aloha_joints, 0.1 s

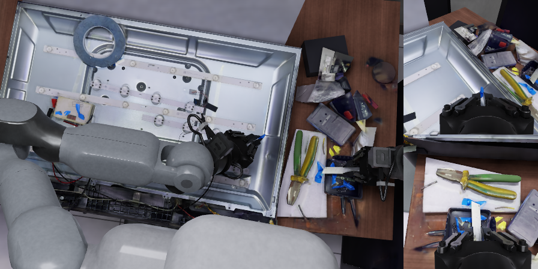R joints 60 31 -147 106 33 1 -27, 301 -322 62, -4 27 -96, 99 14 0, 16. L joints 13 -54 66 -120 -85 24 -51, 329 -88 133, 44 -51 -74, -66 -74 12, 8. Camera 108 13 1361, 17 3 -99, 17 -99 0
[0.222, -0.943, 1.145, -2.101, -1.478, 0.413, -0.898, 0.09, 1.042, 0.533, -2.562, 1.847, 0.580, 0.020, -0.474, 0.18]

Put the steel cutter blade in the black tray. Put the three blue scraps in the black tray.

[0.220, -0.943, 1.149, -2.101, -1.482, 0.410, -0.900, 0.00, 1.016, 0.511, -2.532, 1.836, 0.560, 0.015, -0.476, 0.12]
